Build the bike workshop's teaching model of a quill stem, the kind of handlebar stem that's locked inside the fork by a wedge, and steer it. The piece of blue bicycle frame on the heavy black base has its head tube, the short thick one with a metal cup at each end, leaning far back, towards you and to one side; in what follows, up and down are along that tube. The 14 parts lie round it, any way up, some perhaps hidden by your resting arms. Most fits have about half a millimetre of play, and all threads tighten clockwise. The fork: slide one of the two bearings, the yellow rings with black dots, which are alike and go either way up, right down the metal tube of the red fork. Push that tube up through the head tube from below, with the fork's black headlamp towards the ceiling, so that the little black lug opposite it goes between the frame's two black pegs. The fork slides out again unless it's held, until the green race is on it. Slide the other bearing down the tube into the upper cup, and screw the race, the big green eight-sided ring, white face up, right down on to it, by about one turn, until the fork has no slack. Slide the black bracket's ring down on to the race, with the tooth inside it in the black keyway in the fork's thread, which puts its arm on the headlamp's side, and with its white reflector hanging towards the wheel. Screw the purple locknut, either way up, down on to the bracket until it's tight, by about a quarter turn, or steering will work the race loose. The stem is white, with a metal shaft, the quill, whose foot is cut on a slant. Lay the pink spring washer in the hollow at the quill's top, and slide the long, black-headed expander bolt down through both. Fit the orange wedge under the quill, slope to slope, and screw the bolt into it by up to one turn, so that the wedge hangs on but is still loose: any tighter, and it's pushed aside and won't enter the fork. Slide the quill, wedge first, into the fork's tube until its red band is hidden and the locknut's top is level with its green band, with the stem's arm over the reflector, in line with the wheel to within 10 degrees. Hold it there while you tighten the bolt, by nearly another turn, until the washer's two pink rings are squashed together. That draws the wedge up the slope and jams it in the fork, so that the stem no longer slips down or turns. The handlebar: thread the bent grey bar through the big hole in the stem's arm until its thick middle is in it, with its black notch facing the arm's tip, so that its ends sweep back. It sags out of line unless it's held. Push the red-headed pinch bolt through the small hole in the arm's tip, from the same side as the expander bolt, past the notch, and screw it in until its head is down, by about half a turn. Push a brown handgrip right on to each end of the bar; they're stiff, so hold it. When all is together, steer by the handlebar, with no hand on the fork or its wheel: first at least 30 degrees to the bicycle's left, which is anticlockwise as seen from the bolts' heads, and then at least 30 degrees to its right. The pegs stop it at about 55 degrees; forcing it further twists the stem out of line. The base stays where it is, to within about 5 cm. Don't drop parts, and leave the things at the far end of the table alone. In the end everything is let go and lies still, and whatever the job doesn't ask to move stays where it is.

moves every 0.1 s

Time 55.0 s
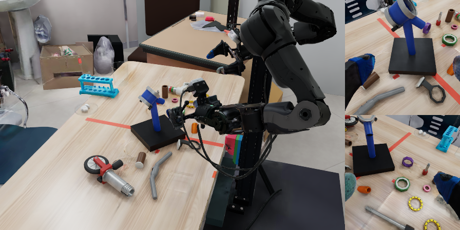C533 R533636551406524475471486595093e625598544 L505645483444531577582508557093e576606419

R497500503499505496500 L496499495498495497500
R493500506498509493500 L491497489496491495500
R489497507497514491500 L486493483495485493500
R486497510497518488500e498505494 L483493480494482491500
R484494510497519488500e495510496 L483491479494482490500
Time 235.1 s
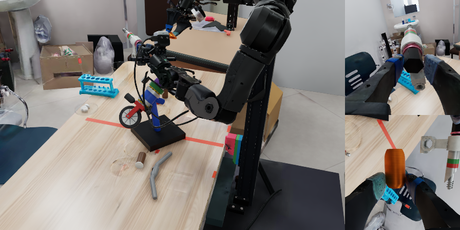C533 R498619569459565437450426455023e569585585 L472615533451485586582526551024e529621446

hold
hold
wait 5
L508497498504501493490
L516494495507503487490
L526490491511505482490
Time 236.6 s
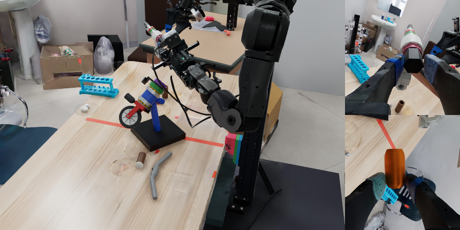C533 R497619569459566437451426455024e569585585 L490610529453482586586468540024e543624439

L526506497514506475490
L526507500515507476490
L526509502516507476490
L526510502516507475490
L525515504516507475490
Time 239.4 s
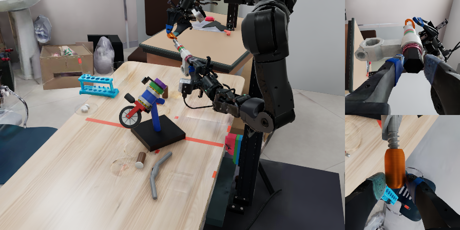C533 R498619568459566437451426455024e570585585 L516630535453476585514403481024e566626446

R504502494
R504502494
R503502494
R502501495
R502502495
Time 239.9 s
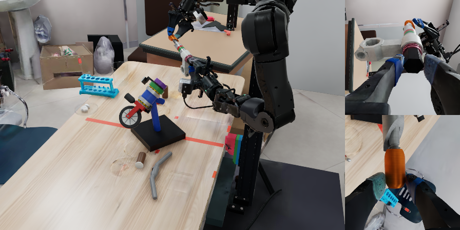C533 R499620565459566437451426454024e572585585 L516630535453476585514403481024e566626446

R503502494
R503502494
R503502495
R503502494
R503502495
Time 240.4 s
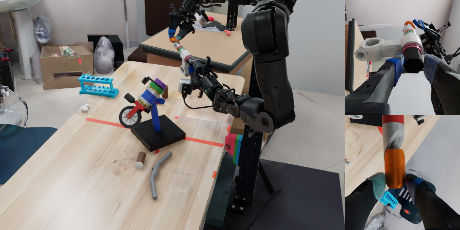C533 R500621563459566437451426455024e574585585 L515630534452477585514403481024e566626446

R504502494
R504502494
R504501494
R504502493
R505503492
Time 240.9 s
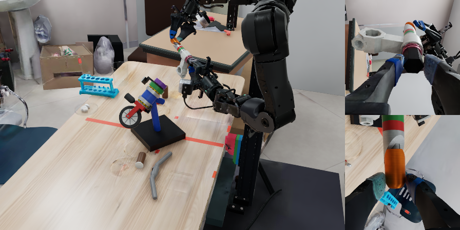C533 R501621561458566438451426455024e576585586 L516630534452477585513403481024e566626446

R505502493
R504501494
R503501495
R503501495498498499490
R503501495498498499490
R503501494498498499490
R503501495
R500500500500500500490
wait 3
L500500500497498508490
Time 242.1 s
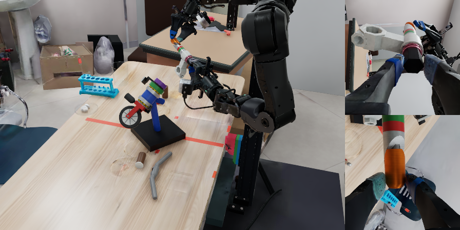C533 R501621561456566439451426454024e577585586 L516630534453477585516403482024e566626446

L500500500494497515490
L499500500492496517490
L499499500492496517490
L500499500492496517490
L500500500492495517490
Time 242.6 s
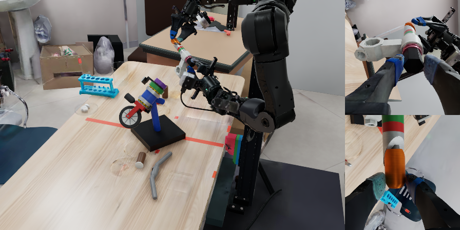C533 R502621561457566439450426455024e577585586 L515631534454475585546411498024e566626446

L500499500493495517490e489501494
L500500500493496517490e486501492
L501499500492497518490
L501500500492496518490
L501500500492496518490
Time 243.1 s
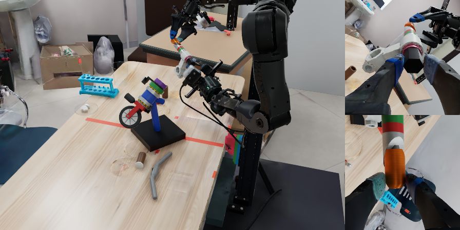C533 R502621561457566439451426455024e577585586 L514631534456473585570430514024e563626445

L501499500492496518490
L501500500491496518490
L501500500492496517490e492500495
L501499500492495518490e492500495
L501499500492495519490
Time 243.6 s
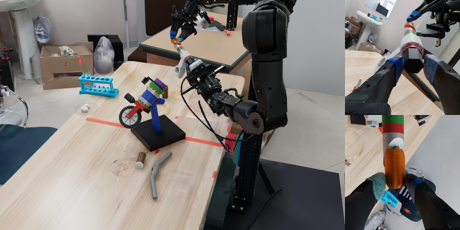C533 R502621561457566439451426454024e577585586 L514631534457473586586459530024e560626444

L501499500492496518490
L501500500492496518490
L501500500492496518490
L501500500492496518490
L501500499491496519490
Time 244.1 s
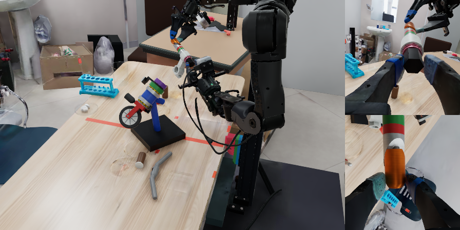C533 R501622561457567439450426454024e577585586 L513631534459473587591488539024e559626443

L502500499491495519490
L502499499492495519490
L501500499492496518490
L501499499492496519490
L501499500492496519490
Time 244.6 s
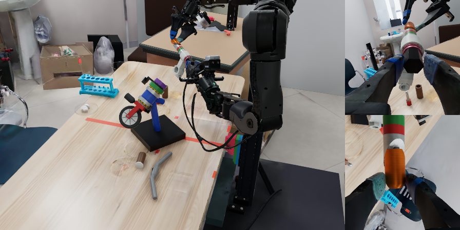C533 R502622561457567439450426454024e577585586 L512630533461474588585527546024e557626442

L502500500492495518490
L502500499492495519490
L502500499492496519490
L501500499492496519490
L501500499492496518490
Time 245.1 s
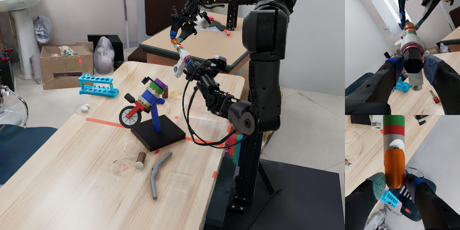C533 R502622561457567439450426454024e577585586 L512629533462475589569556545024e555626441

L502500499492496518490
L502500499492496519490
L502500498492496519490
L501500498492496519490
L501500499492496518490
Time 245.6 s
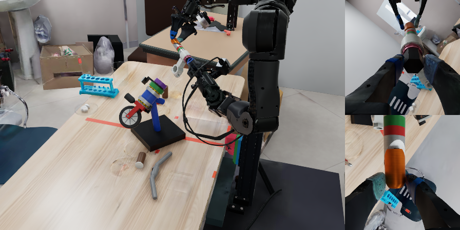C533 R502622561457567439450426454024e577585586 L512628533463477590544581539024e554626440

L501500499492496518490
L502500499492496519490
L502501498492496519490e506500500
L502501498493496518490e506500500
L502500499493496517490
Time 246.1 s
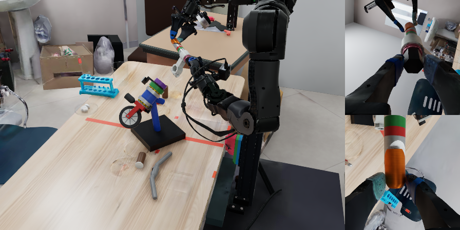C533 R502621561457567439450426455024e577585586 L513627533463479591509596525024e554626440

L501500499493496517490
L501500499493496517490
L501500498493496517490
L502500498493496517490
L502500498493496518490e444488486
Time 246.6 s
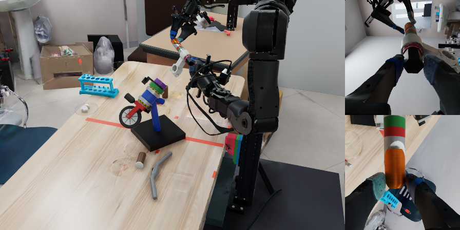C533 R502621561457566439450426455024e577585586 L513627533462481590481597513024e553625439

L502501499495499512490e450489489
L500500499498501506490
hold
hold
L500500500
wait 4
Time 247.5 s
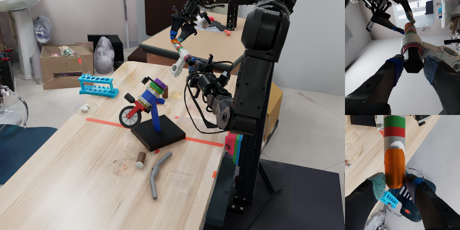C533 R502621561457566439450426455024e577585586 L513627533462481590471595507024e541623437

hold
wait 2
R499500502
R498499504
R498499504
R497498505
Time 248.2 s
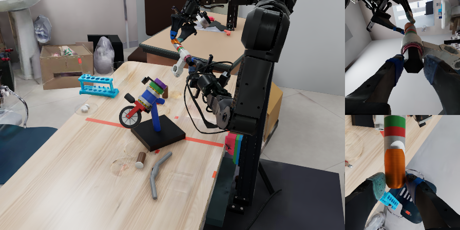C533 R502622561458566438450426454024e576585586 L514627533462481591471595507024e541623437

R496498506
R496498507
R496498506
R497498506
R497498505
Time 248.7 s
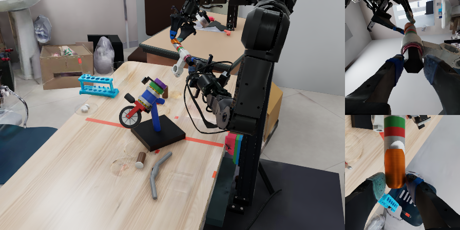C533 R502621561460566436451426455024e575585585 L513627533462481590471595508024e541623437

R497498505
R497498505
R497498505
R500500500500500500490
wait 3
R501501498
R502501496
R503502495
R504502494
R503502495
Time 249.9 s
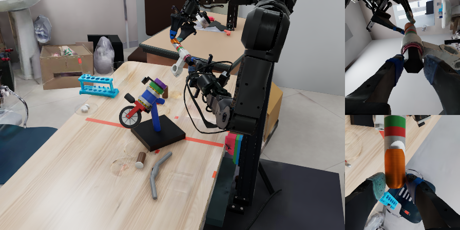C533 R501621561458566438451426454024e576585586 L513627533462481590471595508024e541623437

R503502495
R503501495
R503501495
R503501495
R503501495
R502501496
R502501497
R502501497
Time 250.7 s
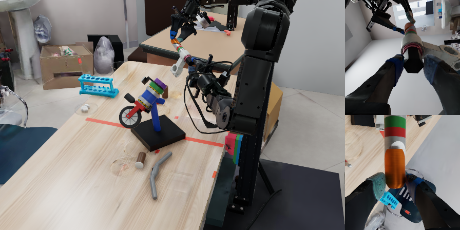C533 R502622561458566438450426454024e576585586 L513627533462481590471595507024e541623437

R501501498
R501500498
R501500498
R501500498
R500500500
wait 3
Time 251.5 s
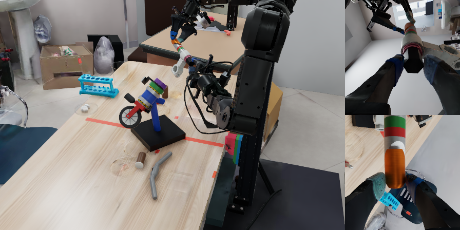C533 R502622561458566438450426455024e576585585 L514627533462481591471595507024e541623437

hold
R500500500504502494490
R500501501508504487490
R500500500509505484490
R500499500509505484490
R500499500505502491490
